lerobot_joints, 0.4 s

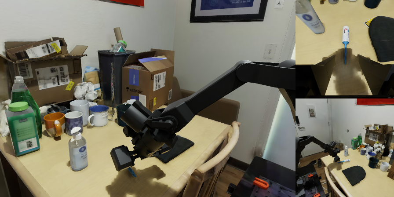R joints 22 117 73 -14 21 29, 469 124 76, 60 -13 -79, -22 -97 0, 56. Camera 113 486 454, 62 -72 -32, -75 -66 4
{"j1.pos": 22.0, "j2.pos": 116.5, "j3.pos": 73.0, "j4.pos": -13.7, "j5.pos": 20.5, "j6.pos": 28.9, "grip.pos": 65}

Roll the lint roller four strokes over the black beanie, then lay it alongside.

{"j1.pos": 20.7, "j2.pos": 126.4, "j3.pos": 76.4, "j4.pos": -7.7, "j5.pos": 20.5, "j6.pos": 28.9, "grip.pos": 42}
